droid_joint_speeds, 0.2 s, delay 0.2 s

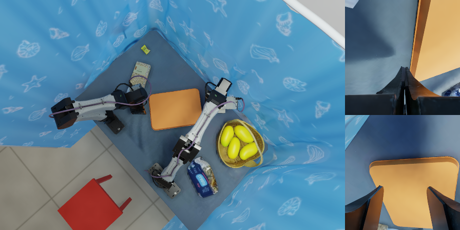R joints 16 129 122 -72 5 61, 444 -85 120, 21 -3 -98, -70 -70 -13, 59. L joints -20 59 25 -36 5 -76, 166 117 39, 28 -20 -94, 77 -53 35, 0. Camera 137 -149 1356, 10 11 -99, 74 -67 0

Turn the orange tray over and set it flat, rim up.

[0.01, 0.21, 0.07, -0.01, 0.00, -0.12, 0.30, -0.01, -0.01, 0.00, -0.01, 0.00, -0.01, 1.00]
